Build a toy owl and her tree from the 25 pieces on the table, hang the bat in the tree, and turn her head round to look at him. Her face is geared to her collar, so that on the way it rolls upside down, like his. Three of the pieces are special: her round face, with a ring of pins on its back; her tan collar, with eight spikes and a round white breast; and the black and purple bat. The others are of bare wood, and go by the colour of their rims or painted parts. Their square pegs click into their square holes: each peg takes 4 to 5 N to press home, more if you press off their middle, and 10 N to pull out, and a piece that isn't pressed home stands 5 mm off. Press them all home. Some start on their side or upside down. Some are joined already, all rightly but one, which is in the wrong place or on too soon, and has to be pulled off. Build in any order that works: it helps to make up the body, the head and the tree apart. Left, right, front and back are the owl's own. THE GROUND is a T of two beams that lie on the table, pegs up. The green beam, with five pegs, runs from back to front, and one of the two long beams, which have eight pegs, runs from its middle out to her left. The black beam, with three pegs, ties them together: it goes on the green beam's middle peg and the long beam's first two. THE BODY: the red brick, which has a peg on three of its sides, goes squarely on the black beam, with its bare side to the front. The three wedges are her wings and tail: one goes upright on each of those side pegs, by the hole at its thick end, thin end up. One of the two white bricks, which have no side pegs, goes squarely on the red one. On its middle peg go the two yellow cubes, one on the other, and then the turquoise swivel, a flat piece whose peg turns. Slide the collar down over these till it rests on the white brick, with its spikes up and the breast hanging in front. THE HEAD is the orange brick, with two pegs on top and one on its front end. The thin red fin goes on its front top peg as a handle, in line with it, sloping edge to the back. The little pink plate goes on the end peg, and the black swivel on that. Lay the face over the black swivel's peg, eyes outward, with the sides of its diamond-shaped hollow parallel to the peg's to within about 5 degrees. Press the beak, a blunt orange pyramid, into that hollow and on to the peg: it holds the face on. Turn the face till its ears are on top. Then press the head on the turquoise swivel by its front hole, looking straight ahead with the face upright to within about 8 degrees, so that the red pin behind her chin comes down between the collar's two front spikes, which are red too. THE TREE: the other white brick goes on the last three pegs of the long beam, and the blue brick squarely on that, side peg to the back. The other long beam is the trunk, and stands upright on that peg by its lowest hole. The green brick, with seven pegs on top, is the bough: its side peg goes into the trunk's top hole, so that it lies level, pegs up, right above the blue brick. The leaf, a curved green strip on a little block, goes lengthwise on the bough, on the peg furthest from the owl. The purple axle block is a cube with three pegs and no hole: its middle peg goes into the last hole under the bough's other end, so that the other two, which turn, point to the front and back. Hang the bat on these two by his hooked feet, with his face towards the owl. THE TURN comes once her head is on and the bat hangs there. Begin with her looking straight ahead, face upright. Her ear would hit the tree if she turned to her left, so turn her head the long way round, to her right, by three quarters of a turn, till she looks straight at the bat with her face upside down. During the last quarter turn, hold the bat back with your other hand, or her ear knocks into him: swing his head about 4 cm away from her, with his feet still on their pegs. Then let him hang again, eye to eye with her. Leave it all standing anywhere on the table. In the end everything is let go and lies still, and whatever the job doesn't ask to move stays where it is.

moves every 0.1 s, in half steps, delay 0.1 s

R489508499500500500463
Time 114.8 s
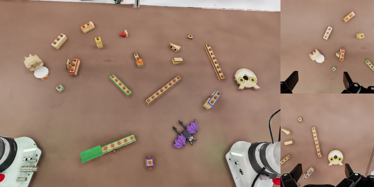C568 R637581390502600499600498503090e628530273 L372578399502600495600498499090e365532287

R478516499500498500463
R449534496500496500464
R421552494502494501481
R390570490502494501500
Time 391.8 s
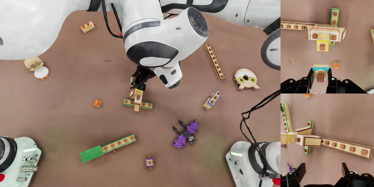C568 R516669364489579440498560580078e598576320 L495641324463593509487504401031e410546284

L533552505492508503490
L525542503493506501490
L522534501493506501490
L521528499496506500490
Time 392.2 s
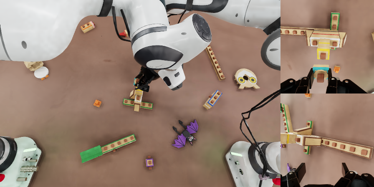C568 R516669364489579440498560580078e598576320 L498645325463592508486503401031e414550286

L522526499496506500490
L522526499496506500490
L521526499494506499490
L521526499494506499490
L521526499496506500490
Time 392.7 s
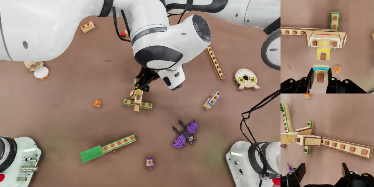C568 R516669364489579440498560580078e598576320 L498645325463592508485502401031e414551287

L519522498
L513514500
L507504499
L502496501
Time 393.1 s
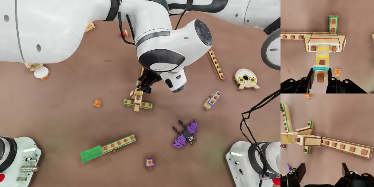C568 R516669364489579440498560580078e598576320 L501649325462592507483500401031e416553288

L497492501
L496492500
L494494499
L492496498
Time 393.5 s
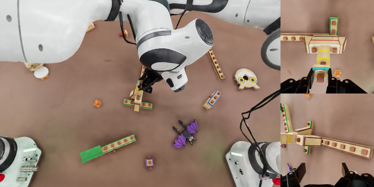C568 R516669364489579440498560580078e598576320 L502649325463593507483500401031e417554288

L492496498
L492496498
L492496498
L492496498
L492496498
L492498498
L492500498
L494502499
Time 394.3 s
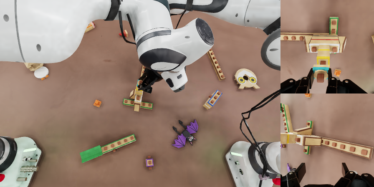C568 R516669364489579440498560580078e598576320 L501648325463593507483501402031e416553288

L496502500
hold
hold
hold
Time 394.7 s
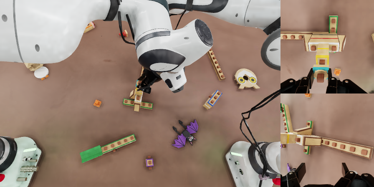C568 R516669364489579440498560580078e598576320 L500648325462592507483501402031e416553288

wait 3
L504502500
L504502500
L505506498
L505510498
L505514498
L505516498
L505516498
L504516500
L506514501
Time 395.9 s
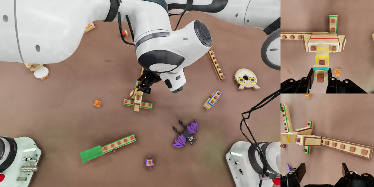C568 R516669364489579440498560580078e598576320 L500649325462592507482500402031e416553288

L506512501
L506510501
L505510503
L506510501
L505510503
L505508503
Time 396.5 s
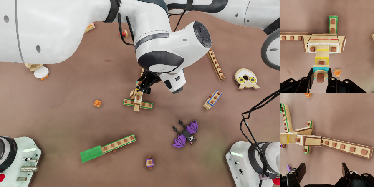C568 R516669364489579440498560580078e598576320 L500650325463593507482500402031e416553288

L504506502
L504506502
L504502502
L503500504
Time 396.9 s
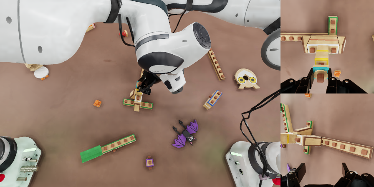C568 R516669364489579440498560580078e598576320 L500651324463593507482500402031e416553288

L503498504
L504498502
L504498502
L504498502
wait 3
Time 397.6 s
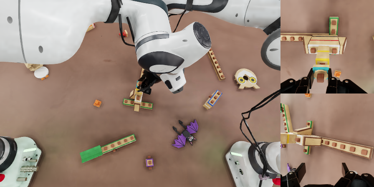C568 R516669364489579440498560580078e598576320 L501651325463593507483501401031e416553288

hold
hold
hold
hold
hold
hold
L496498498
L496498498
L496498498
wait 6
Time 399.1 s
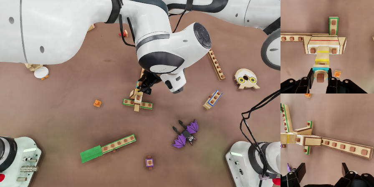C568 R516669364489579440498560580078e598576320 L501651325463593507483501401031e416554288

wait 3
L498500499
L498502499
L498504499
L498506499
L498508499
L498510499
L498512499
L498514499
L498516499
L499518497
L501518498
L501516498
L503516499
L502514501
L502514501
L504514502
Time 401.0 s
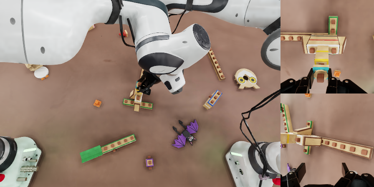C568 R516669364489579440498560580078e598576320 L500652325462592507483500401031e417554288

L502512501
L502508501
hold
hold
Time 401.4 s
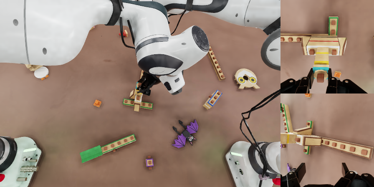C568 R516669364489579440498560580078e598576320 L500653325463592507483500402031e417554288

hold
L500508500
L500514500497500501490
L500520500
L499524497
L499528497
L499528497
L499532497
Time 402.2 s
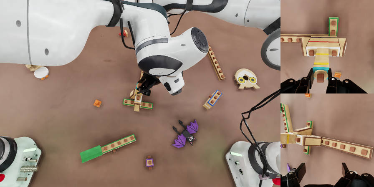C568 R516669364489579440498560580078e598576320 L500654325462592507483500401031e417554289

L500536496
L498540495
L498544495495500502490
L498548495
L498550495
L498552495
L499554493
L499554493
L499554493
L499554493
L499554493
L499554493
L499554493
L499554493
L499554493
L500538496
L499522497497500501490
L500512500
L501502503500500500490
L501502503500500500515
L501502503500500500515
L499502502500500500515
L500500500500500500508
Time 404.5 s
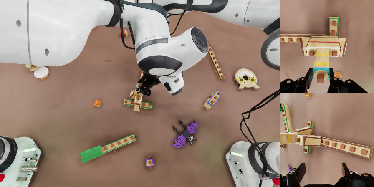C568 R516669364489579440498560580078e598576320 L500655325463592507483501402042e417555289

hold
L501494498
L500494500
L501494498
L501494498
L500494500
L500494500
L501490498
L504486497
L508474497
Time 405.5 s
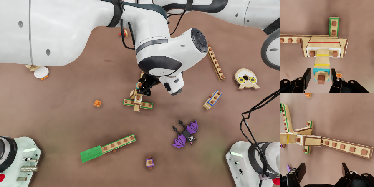C568 R516669364489579440498560580078e598576320 L501655325463593507483501402046e417555289

L511462494
L511450494
L510442494
L485448499498506504500
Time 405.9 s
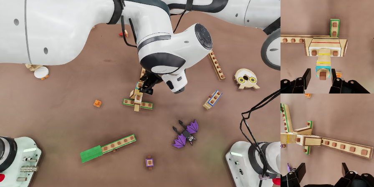C568 R516669364489579440498560580078e598576320 L503651325463593508483502401046e417554288

L460456505500508504500
L414470519501516507500
L374482529503522508500
L339492537503526508500
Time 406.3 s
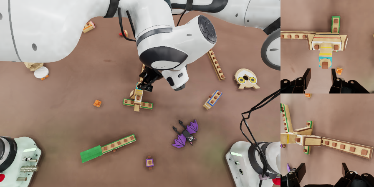C568 R516669364489579440498560580078e598576320 L499645327463592510481503402046e414551287

L318500538505528509500
L308502538505528509540
L305502534506530510540
L307502530506530510540
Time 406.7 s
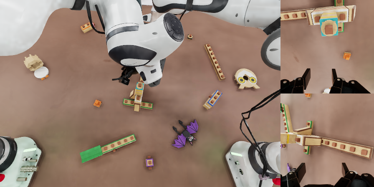C568 R516669364489579440498560580078e598576320 L478645335460590516471504404054e401540283

L308500531507530508530
L312502533507530508516
L313502536507530508500
L316508535506528510500
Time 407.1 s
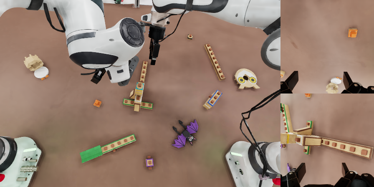C568 R516669364489579440498560580078e598576320 L453647341458588524459506409090e388532274

L318514534505528509500
L325526533505528509500
L328536532505526509500
L333544532504526511500
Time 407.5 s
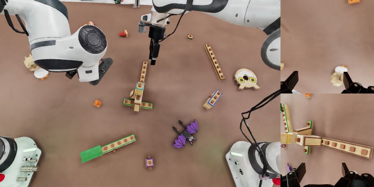C568 R516669364489579440498560580078e598576320 L428650348457584533448507415090e378528264

L335548531504526511500
L337550532504526511500
L340550531504526511500
L341548529504524511500
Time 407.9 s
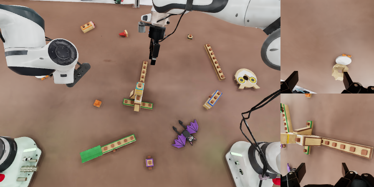C568 R516669364489579440498560580078e598576320 L404658355456580541437506422090e373527261

L342546530504520511500
L347546530505518509500
L350550531505518509500
L365558529503514508500
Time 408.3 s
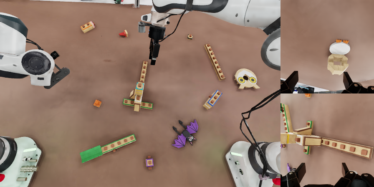C568 R516669364489579440498560580078e598576320 L381665361456575550427503431090e370527264

L378566529499512506500
L408566525498508504500
L435564525
L464550525
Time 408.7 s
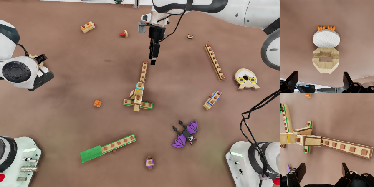C568 R516669364489579440498560580078e598576320 L362672364457572555422501437090e367528271

L482540525
L492526521
L492518516
L491510514
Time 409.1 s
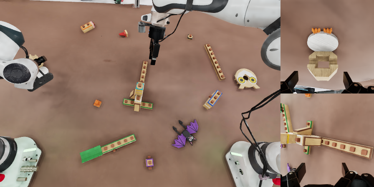C568 R516669364489579440498560580078e598576320 L360678365457572554422500438090e367529278

L490506511
L491504509
L491504509
L492506507
